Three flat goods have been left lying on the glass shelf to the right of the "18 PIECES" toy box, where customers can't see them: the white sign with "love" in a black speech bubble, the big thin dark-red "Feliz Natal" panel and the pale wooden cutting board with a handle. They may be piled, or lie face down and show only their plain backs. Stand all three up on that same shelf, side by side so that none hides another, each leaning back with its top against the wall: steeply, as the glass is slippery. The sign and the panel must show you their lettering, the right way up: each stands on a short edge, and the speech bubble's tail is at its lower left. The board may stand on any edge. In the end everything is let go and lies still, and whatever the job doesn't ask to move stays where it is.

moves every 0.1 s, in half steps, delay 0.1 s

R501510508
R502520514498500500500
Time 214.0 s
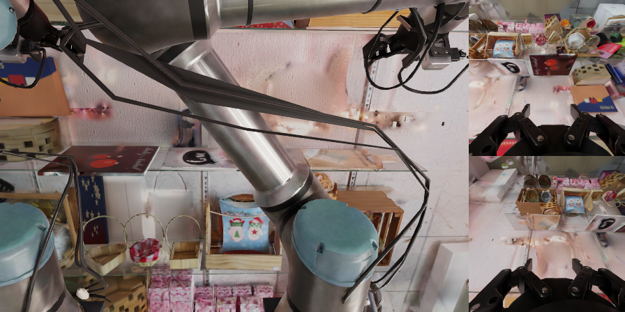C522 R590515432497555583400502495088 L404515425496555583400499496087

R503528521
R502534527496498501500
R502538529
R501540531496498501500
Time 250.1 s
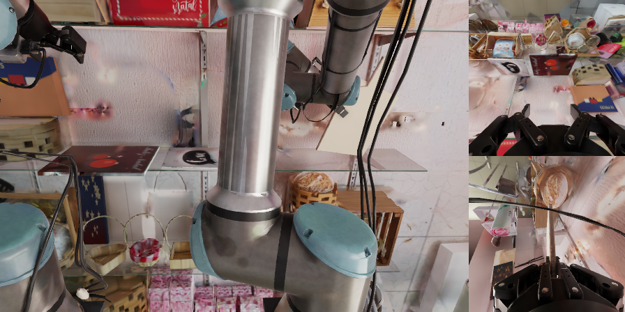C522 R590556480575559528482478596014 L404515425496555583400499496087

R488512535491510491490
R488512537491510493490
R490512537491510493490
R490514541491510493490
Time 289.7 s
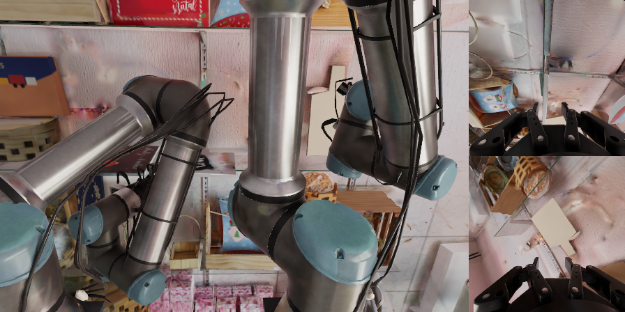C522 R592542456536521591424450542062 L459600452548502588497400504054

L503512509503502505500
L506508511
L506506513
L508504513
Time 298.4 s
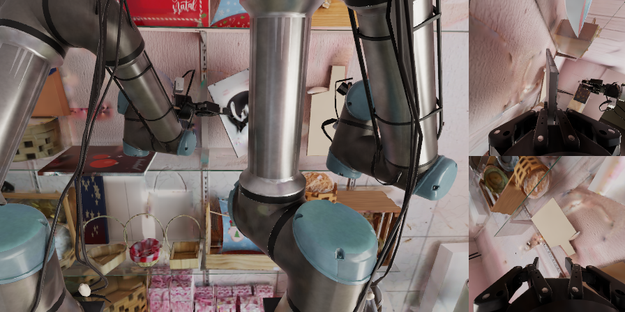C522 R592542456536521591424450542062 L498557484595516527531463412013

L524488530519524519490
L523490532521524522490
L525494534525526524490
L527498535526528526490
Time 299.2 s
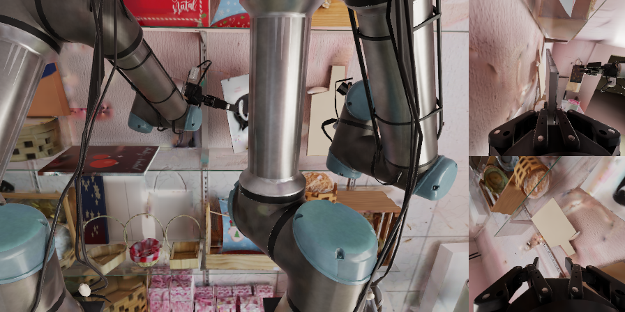C522 R592542456536521591424450542062 L504557492594532511517485403013

L524516528528524525490
L524516528530524525490
L524516528528522525490
L520516529525518520490
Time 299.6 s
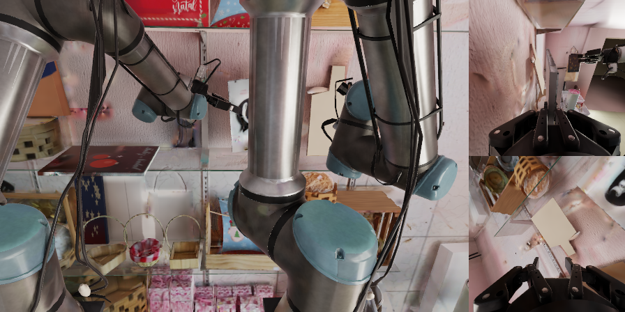C522 R592542456536521591424450542062 L507559495591541506508498400013

L516514529522516518490
L514512528516512515490
L510514528514510512490
L510516526511508510490
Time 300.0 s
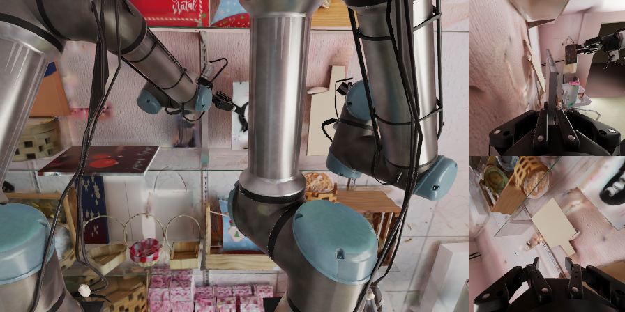C522 R592542456536521591424450542062 L510560499588547504501508400013

L507514521507506507490
L505512519505504505490
L503510519
L501510518
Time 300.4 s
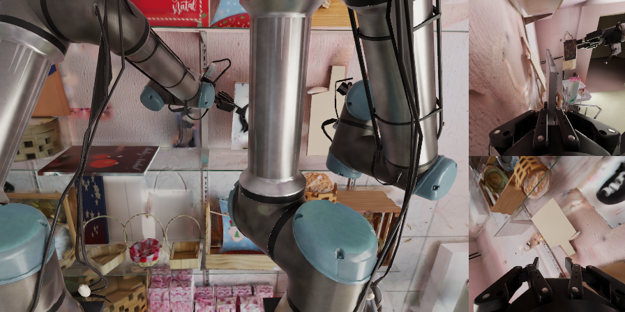C522 R592542456536521591424450542062 L510561501587550504498511401013

L499508518
L499508518
L497508518
L497508518
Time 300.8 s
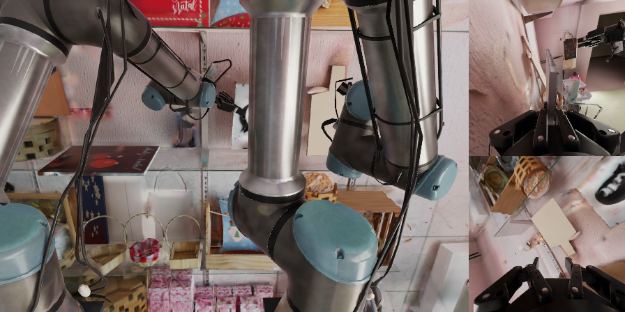C522 R592542456536521591424450542062 L511562503586550504497512401013

L498508516
L498506514
L498506512
L498506512
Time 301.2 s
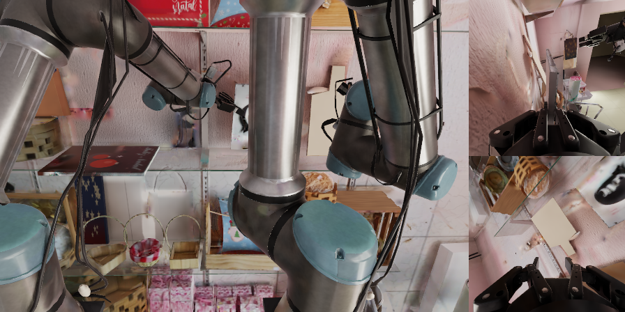C522 R592542456536521591424450542062 L511563505586551504497512401013

L498506510
L500506510
L500506510
L498506510
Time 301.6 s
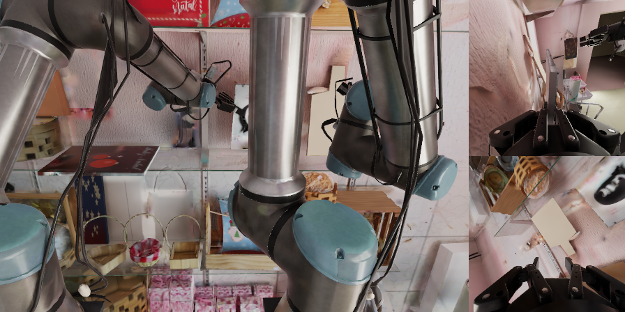C522 R592542456536521591424450542062 L511563506586551504497512401013

L498506510
L498506512
L498506512
L498506512
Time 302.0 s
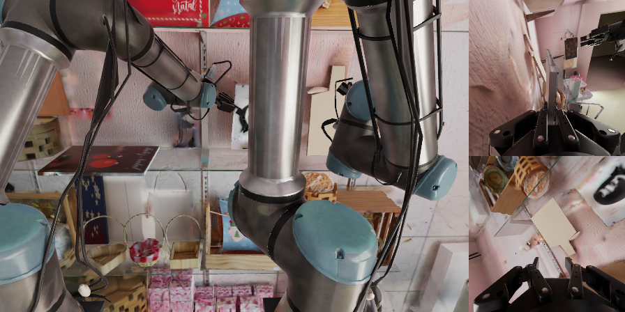C522 R592542456536521591424450542062 L511563507586551504497512401013

L498504510
L499504508
L499504506
L499504504
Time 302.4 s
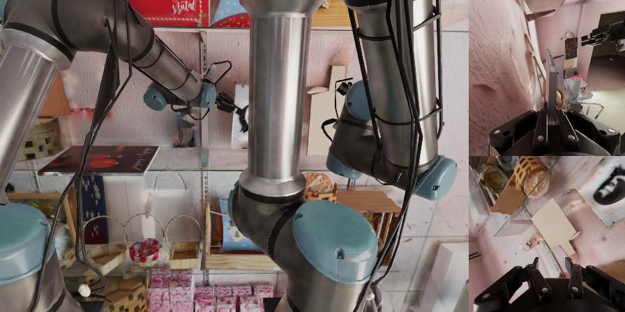C522 R592542456536521591424450542062 L511564508586551504497512401013

L500504502
hold
hold
hold
hold
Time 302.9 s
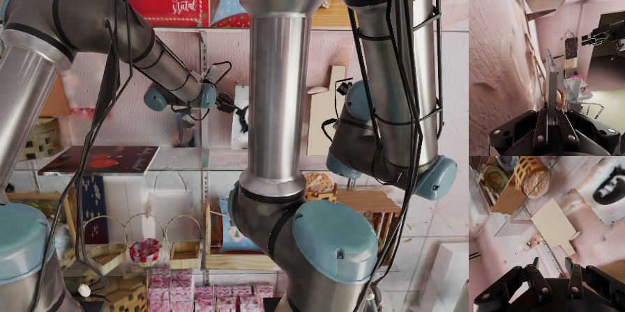C522 R592542456536521591424450542062 L510564508586550504497512401013

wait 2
L498500500
L498502500
L498504500
L498506500
L498508500
L498510500
L498512500
L500512498
L500512498
L500510498
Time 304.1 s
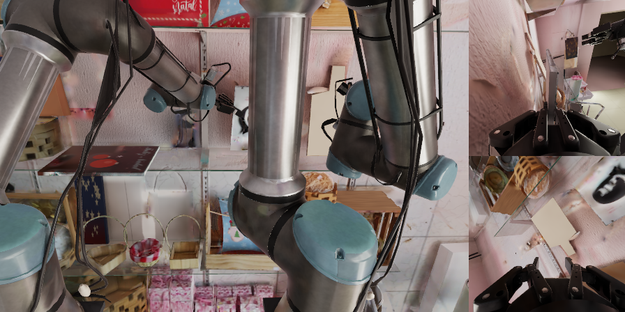C522 R592542456536521591424450542062 L510565508586550504497512401013

L500510498
L500510498
L500512498
L500510500
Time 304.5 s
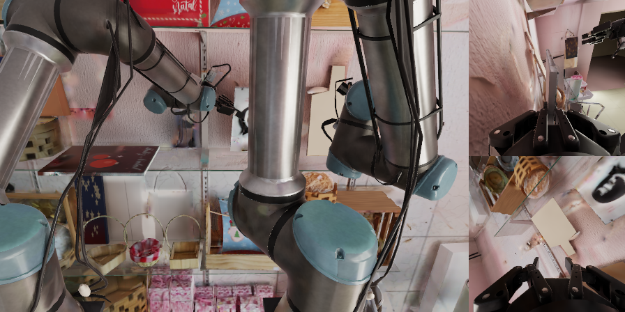C522 R592542456536521591424450542062 L510566508586550504497512401013

L500510500
L500510500
L500510498
L500510498
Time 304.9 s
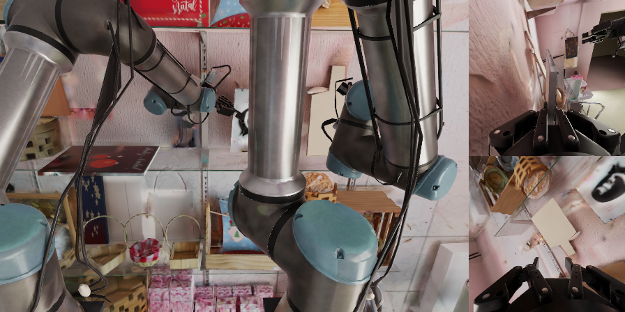C522 R592542456536521591424450542062 L510567508586550504497512401013

L500510498
L500510498
L500512500
L500512500
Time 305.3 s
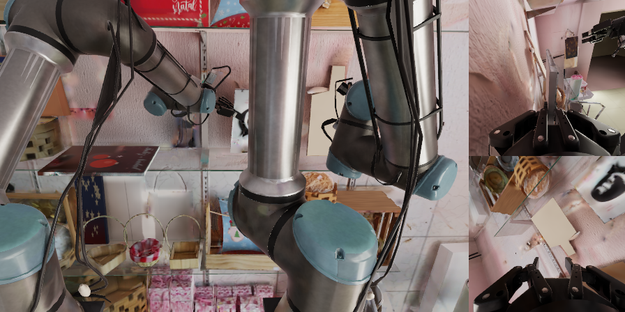C522 R592542456536521591424450542062 L510568508586550504497512401013

L500500500
hold
L500498500
hold
